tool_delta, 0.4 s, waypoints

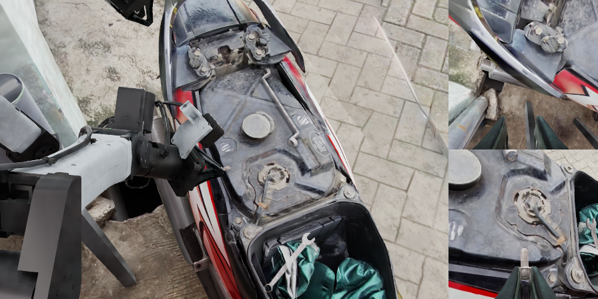R -17 637 346, 76 62 20, 46 -29 -84, 9. L -146 493 582, 24 94 23, 68 0 -74, 21. Camera 908, 0 85 52, 100 0 0

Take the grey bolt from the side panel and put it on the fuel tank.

R590403546533477507491 L500500500500500500502
